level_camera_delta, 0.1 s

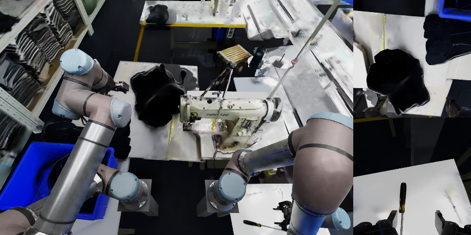R 532 1052 62, -31 95 7, 19 -1 98, 60. L -280 581 529, 1 89 46, -100 1 -1, 87. Camera 1097, 0 83 55, 100 0 0

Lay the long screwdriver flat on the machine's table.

R469584471499503502499
